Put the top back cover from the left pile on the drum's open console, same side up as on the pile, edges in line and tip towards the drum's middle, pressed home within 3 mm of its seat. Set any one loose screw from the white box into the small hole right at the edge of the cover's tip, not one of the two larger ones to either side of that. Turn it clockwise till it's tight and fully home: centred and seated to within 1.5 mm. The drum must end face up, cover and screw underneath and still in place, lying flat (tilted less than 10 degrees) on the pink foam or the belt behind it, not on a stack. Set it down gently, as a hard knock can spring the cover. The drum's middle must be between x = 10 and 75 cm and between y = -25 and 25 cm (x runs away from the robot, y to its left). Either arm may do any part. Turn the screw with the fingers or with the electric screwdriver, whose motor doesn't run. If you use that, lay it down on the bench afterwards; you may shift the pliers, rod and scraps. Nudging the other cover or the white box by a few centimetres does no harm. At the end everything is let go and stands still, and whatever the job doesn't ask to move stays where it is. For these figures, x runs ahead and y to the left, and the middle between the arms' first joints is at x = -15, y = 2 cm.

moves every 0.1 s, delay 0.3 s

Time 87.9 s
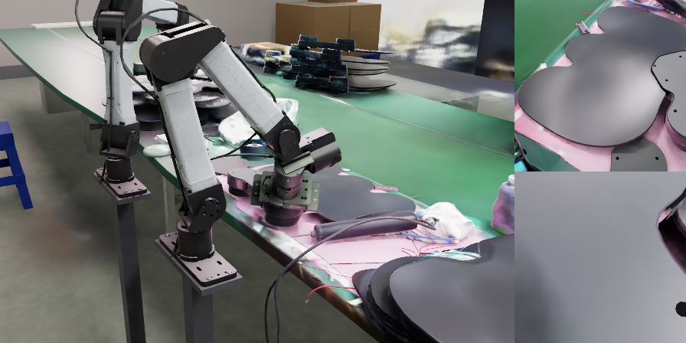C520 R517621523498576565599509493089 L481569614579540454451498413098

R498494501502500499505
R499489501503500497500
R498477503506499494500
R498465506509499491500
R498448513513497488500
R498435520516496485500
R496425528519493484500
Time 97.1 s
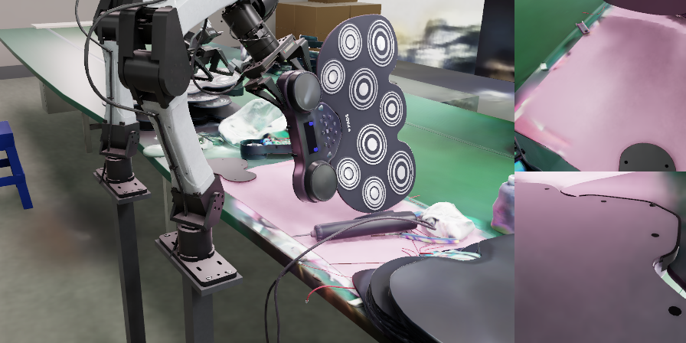C520 R521557515560580501561454564088 L481569614579540454451498413098

R493515504496499504490
R488519502493499506490
R482521502488498507504
R477524501484498507500
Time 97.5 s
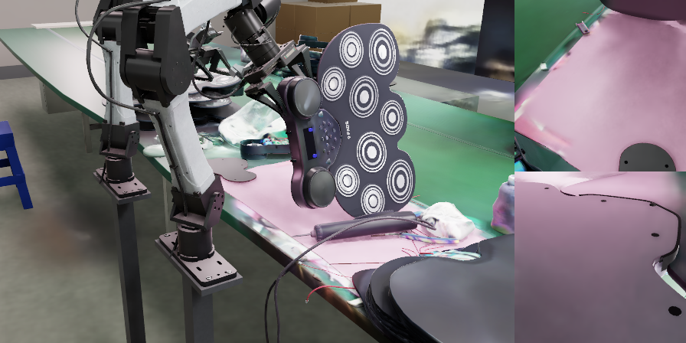C520 R521560515559581499563455564088 L481569614579540454451498413098

R475526505483497508490
R473527506484496509490
R470530509484495511490
R467534513484493513490
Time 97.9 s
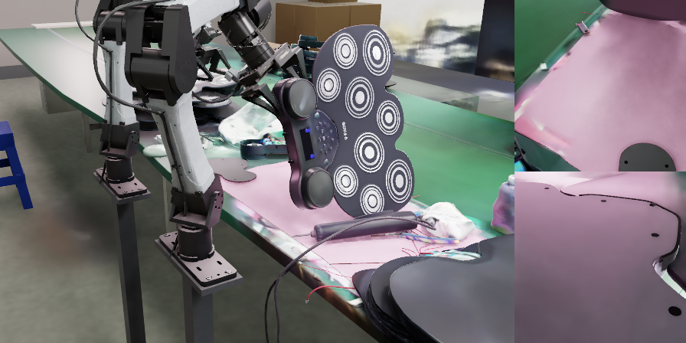C520 R519562517561579496561456566088 L481569614579540454451498413098

R463539517483492515490
R460544521483491517490
R458550523483491518490
R458554523483492519490
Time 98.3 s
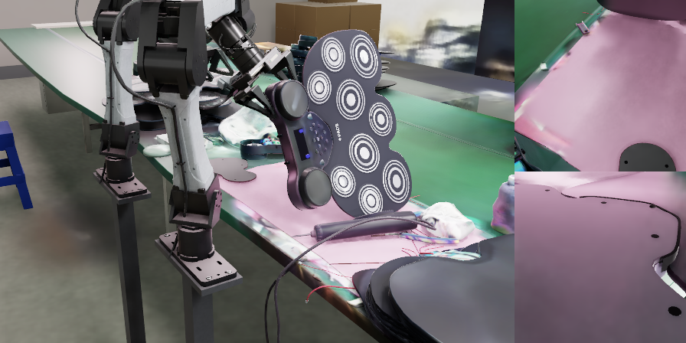C520 R515564522565576492557459571088 L481569614579540454451498413098

R465548514485495518490
R466551512484496519490
R466554512483496519490
R468551508483496518490
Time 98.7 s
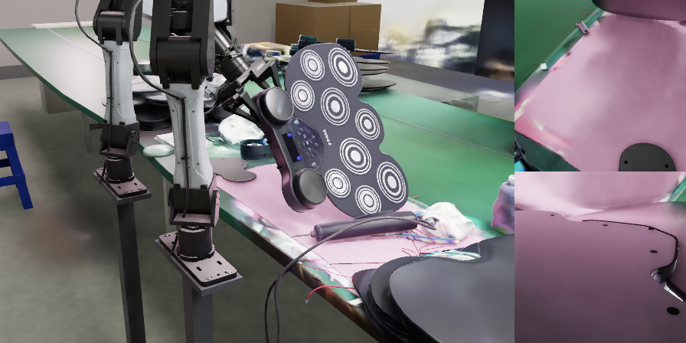C520 R508571531564577492551466579088 L481569614579540454451498413098

R469555506480496518490
R469556504479496519490
R472550499479496517490
R473552496478496518490
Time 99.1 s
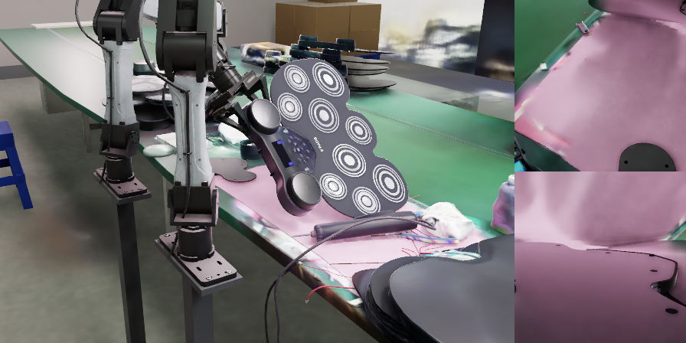C520 R502579539559580492549472582088 L481569614579540454451498413098

R472554493476495519490
R475547488476496517490
R474552485474495519490
R473553482473495520490
